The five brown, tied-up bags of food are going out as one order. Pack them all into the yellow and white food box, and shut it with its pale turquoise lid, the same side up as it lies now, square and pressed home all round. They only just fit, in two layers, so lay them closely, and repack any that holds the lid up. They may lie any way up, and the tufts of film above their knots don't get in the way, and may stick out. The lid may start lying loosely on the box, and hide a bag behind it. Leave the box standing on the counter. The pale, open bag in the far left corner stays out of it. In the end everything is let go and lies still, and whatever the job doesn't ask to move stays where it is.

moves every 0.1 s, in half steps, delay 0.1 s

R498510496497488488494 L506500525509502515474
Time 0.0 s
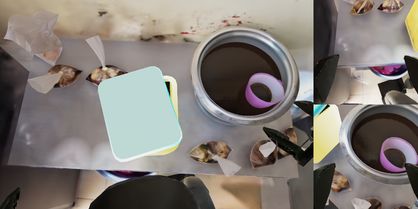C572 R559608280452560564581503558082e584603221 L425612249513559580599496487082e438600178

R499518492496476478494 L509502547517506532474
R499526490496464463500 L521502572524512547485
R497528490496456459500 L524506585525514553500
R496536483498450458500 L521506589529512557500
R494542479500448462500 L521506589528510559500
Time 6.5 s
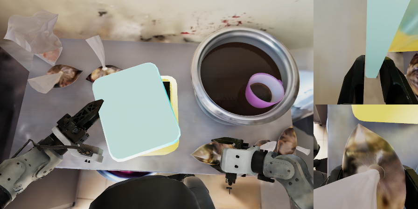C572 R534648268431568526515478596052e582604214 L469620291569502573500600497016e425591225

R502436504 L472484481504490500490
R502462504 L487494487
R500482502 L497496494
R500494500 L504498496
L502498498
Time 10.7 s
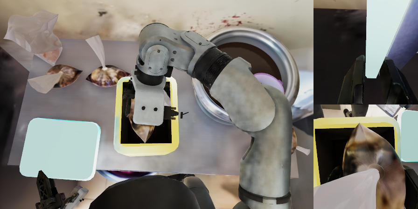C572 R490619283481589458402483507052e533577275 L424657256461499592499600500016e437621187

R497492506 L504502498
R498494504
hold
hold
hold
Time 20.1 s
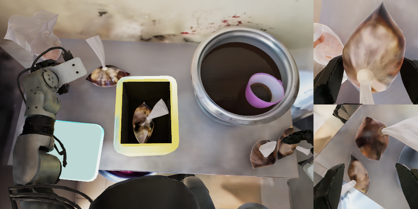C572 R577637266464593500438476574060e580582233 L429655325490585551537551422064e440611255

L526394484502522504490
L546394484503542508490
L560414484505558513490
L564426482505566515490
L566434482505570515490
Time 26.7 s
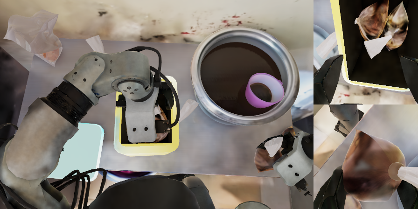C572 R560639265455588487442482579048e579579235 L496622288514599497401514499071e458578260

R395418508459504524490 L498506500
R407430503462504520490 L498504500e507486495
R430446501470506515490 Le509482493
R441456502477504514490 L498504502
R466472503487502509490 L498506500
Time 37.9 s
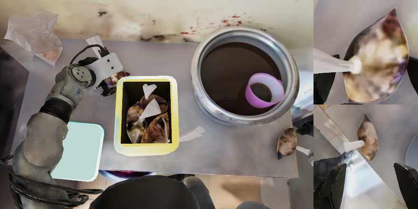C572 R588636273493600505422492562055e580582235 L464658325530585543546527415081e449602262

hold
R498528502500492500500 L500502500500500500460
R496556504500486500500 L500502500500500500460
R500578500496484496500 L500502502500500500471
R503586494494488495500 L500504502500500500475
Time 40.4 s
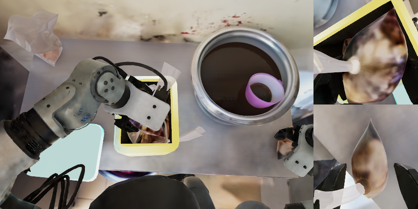C572 R586658274493600504417492556055e579583243 L494620282536593492450512414063e445575252

L504498496
L504498498
hold
hold
hold
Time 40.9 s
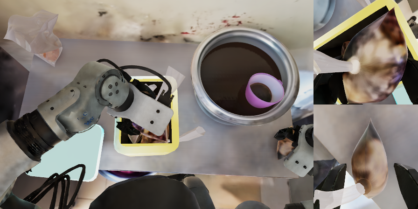C572 R586658274493600504417492556055e579583243 L495620282536593492449512415063e445575252

hold
hold
R500500500500500500460 L499516506489494507490
R500500500500500500460 L499532510481490512490
R500500500500500500473 L497552514483488510490
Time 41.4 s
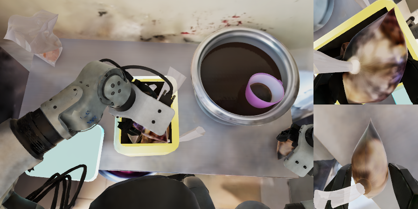C572 R586658274493600504417492556033e579583243 L496622282533593487450506414063e446577254

R500500500500500500482 L491560511491490507490
R500500500500500500484 L493562505498494504490
R500500500500500500485 L498560504
R490462497498502500485 L498554502
R478422494 L498548502
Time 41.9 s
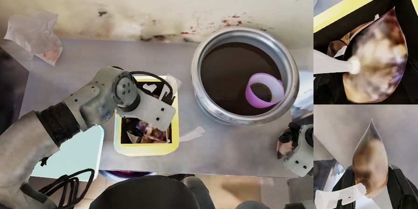C572 R587657274494600503418493556029e579582241 L495636283531594484454500411063e448582258

R449390487491508509490 L500536502
R425376485483508514490e495476467 L500528500
R407378487478514520490e490466481 L500516500
R393380502484516525490 L498508500
R390396517494518523490 L496506500
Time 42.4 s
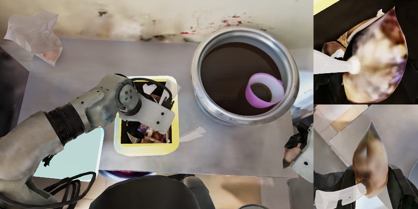C572 R577637267490599488425501566029e579580234 L495641283532594484453501412063e448584259

R403420505490520519490 L498504500
R424442501491518513490 L498504500
R439454504495516510490 L496504500e496510502
R461466510503508506490 L496504500
R477478510506502505490 L498502500
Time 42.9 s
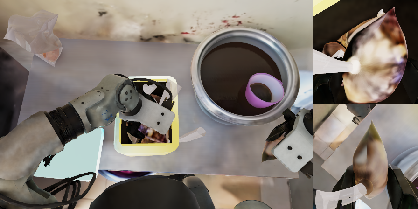C572 R561624268479596482435500576029e577575232 L495641283532594485453502412063e448585259

R491488505
R496494504
R496494504
R498494504
R498496502
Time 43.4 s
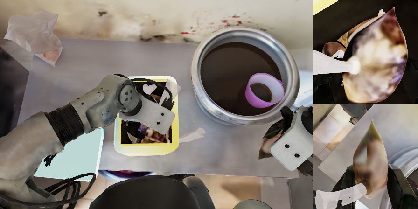C572 R559622269477596484435498576029e577575232 L495641283531594485453502412063e448586259

hold
hold
hold
L500500500500500500514
R500500498 L500500500500500500513
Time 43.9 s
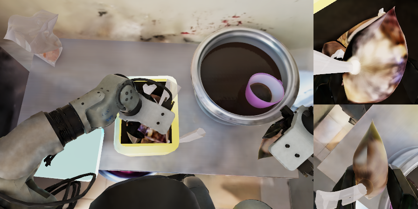C572 R559622269477596484435497576029e577575232 L495641283531594485453501412065e448584259

R500502498 L500460500500500500510
L504416500
R457494508494510516490 L485390515512496501500
R418486516491520529490 L465388525518490502500
R375476528490532545490e497496526 L427420547535480508500
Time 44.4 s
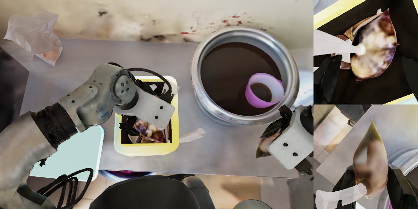C572 R555621269472595483438495578029e577575233 L492628285529595489455504411074e447580256

R358470530487540551490e499500528 L403452563549474511500
R348466535489542555490 L389476567557472518500
R344460537491542555490 L391482568558474520500
R350466535489542549490 L400488556560476520500e452518457
R354468538490544543490 L407494547560476520500e454526457
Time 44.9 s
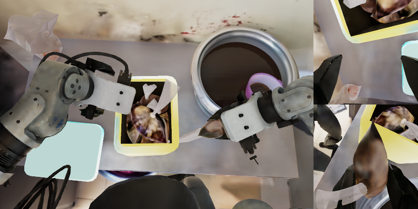C572 R521615277431572490471485594029e575578244 L467619299516593533474537411074e436577244

R359476546495548526490 L422498535562476520500
R364484555497552510490 L431498527566478521500
R402502559504548476490 L434508516564478520500
R442518563507544450490e376492612 L439514508564478520500
R488532563509538433490e378464574 L446514501564478520500
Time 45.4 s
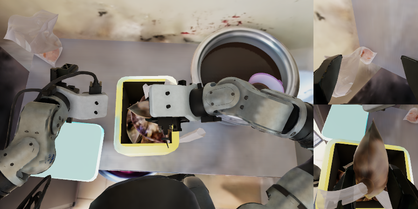C572 R491612287429569512500483599029e563584266 L450622303493569572483570431074e428584237

R513536556507530428490 L448514493564478522500
R527526555511526431490 L451512489566478523500
R523524551510520435490 L451506489568478521500
R522516546512518443490 L453502485570478519500
R520512544513516451490 L451496483572476519500
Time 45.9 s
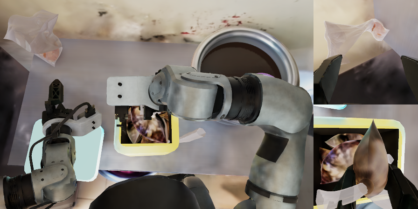C572 R491619293470593520502480598029e541576274 L439631300472535590481589459074e426598236

R516506538512512463490 L449496465575476517500
R513500533511510471490e452464477 L445492446579476516500
R507494527512506483490e470468479 L460490412564486504500
R504492517507504493490 L477488391549496495500
R505494513506502497490 L502484378526510484500
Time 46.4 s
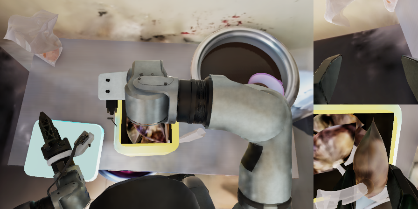C572 R494622298495597524503477597029e530570271 L428641282454494589477597495074e426619220

R499490510508500499490 L522486376511518475500e489436384
R497486510508500501490 L532488375497524468500e491400407
R497486510508500501490e495480485 L538490375496526463500
R497488508506500501490e495478485 L535514405501524468500
R500496504 L530550425507516473500
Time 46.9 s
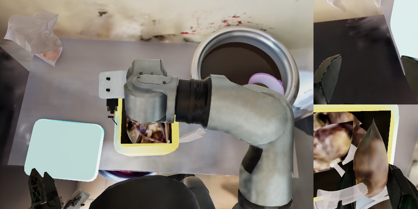C572 R493620299494596527503474596029e529568270 L431643252467506594494599491074e425608199

R502504502 L519576454510510485500e532554441
L513590471505508494500e542572444
L509576487504506500500
L509562495504506502500
Re497486490 L509540489
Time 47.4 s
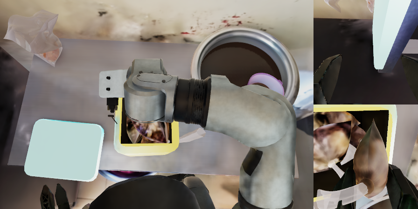C572 R494621299495596526504474596029e529567269 L432658248469498595498600502074e431617192

Re497486490 L509524487494504497500
L509510487494504495500
L509506489496504496500
L509504489496502496500
L509504491
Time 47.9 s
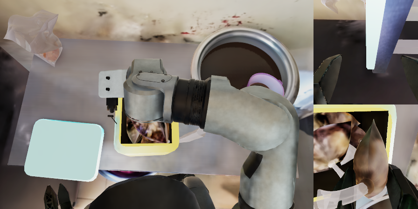C572 R493620299495596526504474596029e529566268 L432661247470499595498600501074e432620192

L507502493
L504500496
L502500496
hold
hold
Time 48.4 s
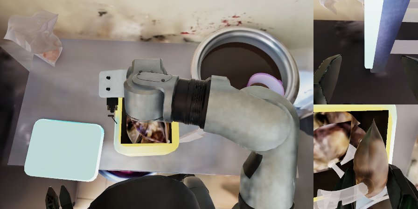C572 R493621299495596526504474596029e529566269 L433661246470500596499600500074e432619191

hold
hold
R497524506 L497500514500500500462
R495550510 L491500527500500500462
R495570508 L488500537500500500475
R494570501 L484500537498498500494
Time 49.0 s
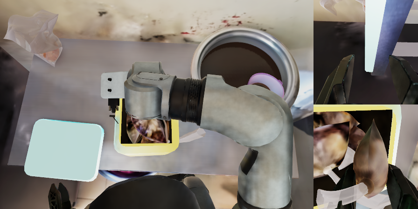C572 R493628300496596527504474596029e528570271 L433661250472499596499600501038e432620192

R494562499 L485500533
R494554495 L487500531e502506502
R494540495 L490502519e504506496
R497532494 L495498512
R497520494 L497498506
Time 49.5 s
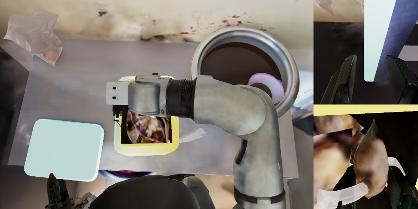C572 R493638301495596528505472596029e528576274 L431661255471501596500600499037e431621194

R497518490 L498500504
R499512490 L498500504
R499512488 L498500504
R499512488
R499512490
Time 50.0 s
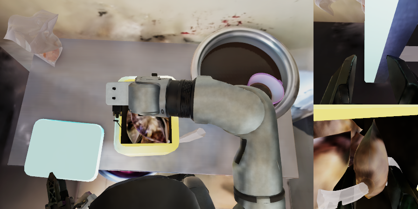C572 R493639301495596529504471596029e528577274 L431661255471501596500600499037e431621194

R499510490
R499510490
R499510490
R500506496498500500514 L500500500500500500470
R500500500500500500510 L500500500500500500470
R500466498498500500506 L500500500500500500483
R502430502 L500502500498500500492
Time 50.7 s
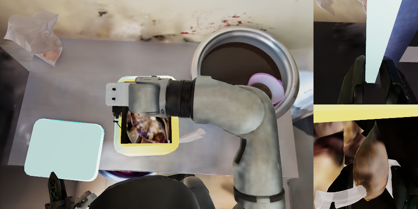C572 R492638301494596528504473596037e531575274 L431660256471500596499600500016e431621194

R519410496497496514500 L500502498498500500492
R537416490491490529500 L500502498498500500492
R553450475486480545500 L500482500
R550480463485470555500 L500462502500500498490
R557492455482470559500 L508442525511492491490
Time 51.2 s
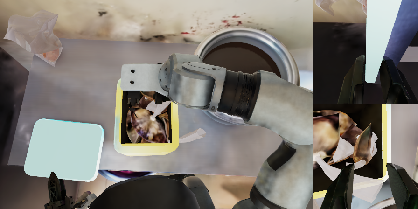C572 R503622300469593520507481598037e549570267 L431659255471502596499600497016e431621194

R555488451482472559500 L513428552522484482490
R551484449483476551500 L517434568526478478490
R553482451484482545500 L517446570526478476490
R545482456485488533500 L514456566524488480490
R538484462486490525500 L512462557522500484490
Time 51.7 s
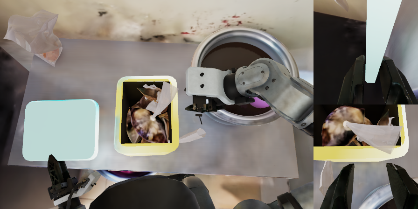C572 R518619292434575505503496600037e573578254 L434647269459492591514598515016e432625197

R519490474491492513500 L508468545517508492490
R507498489495496508500 L504468539517512494490
R499500494 L500478522510510497490
R498502496 L499484512508504499490
L498488504506500499490
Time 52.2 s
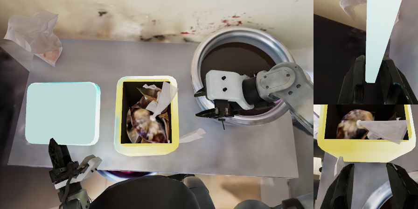C572 R520618289429571501500499600037e576579249 L436643276464487593520596521016e432627201

L498490502
L498490502
L498490502
L498490502
L500494502
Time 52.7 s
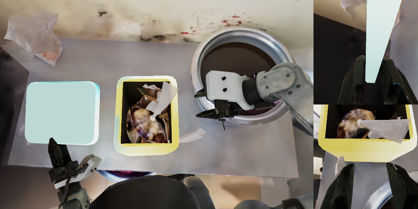C572 R520618289429571500500500600037e576579249 L435642276464486592520595522016e431627201

L500496502
hold
hold
hold
R494506499500500500535 L499490512504514500490
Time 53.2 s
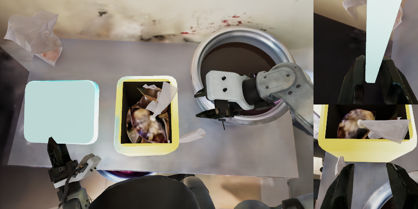C572 R520618289429571500500500600037e576579249 L435642276464485592520595523016e430625202

R488512499500498500535 L497478526510526503490
R484514498500498500522 L494470536514540505490
R484516498498500500505 L494468540514548505490
R492510499 L494464542514552505490
R498506500 L494464544514554505490
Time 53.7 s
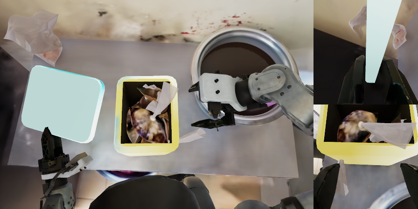C572 R517620288429571499499500600071e575579251 L434635283493475597522594526016e426619206

L498466542514554505490
L502468538511554509490
L517474530505554513490
L526478523500552516490
L541482514496552520490
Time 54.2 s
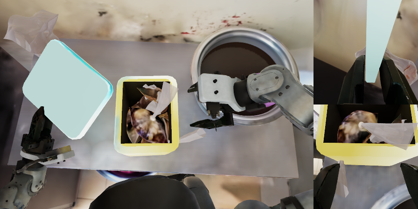C572 R517621288429571499499500600071e575579251 L437626292534466588527593526016e423615215

L551486509492552521490
L564488502490550523490
L573490497488548525490
L579490496488546525490
L581488496489544525490
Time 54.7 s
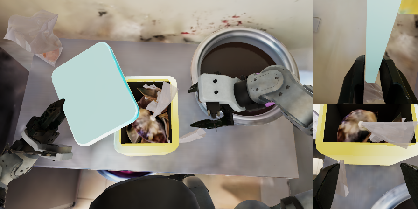C572 R518621288430571499499501600071e575579251 L453622293571480568518598511016e423614225

L575488497490540523490
L571490497490536521490
L560488498492530517490e510502537
L552486501495526512490e513504535
L540482504497520508490
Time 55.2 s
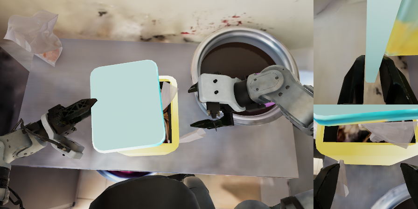C572 R518621288430571499499501600071e575579251 L469621292589497545503600500016e425612232

L530478505499516506490
L516488504498508504490
L506488505
L497486506
L497484508
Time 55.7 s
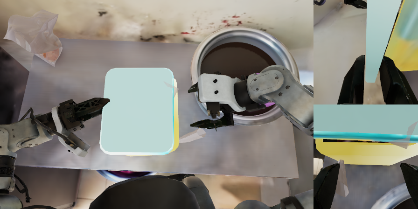C572 R518621288430571499499501600071e575579251 L473621292593502537498600498016e426612236

L497484508
L497482508
L495486506
L495492506
L498496504
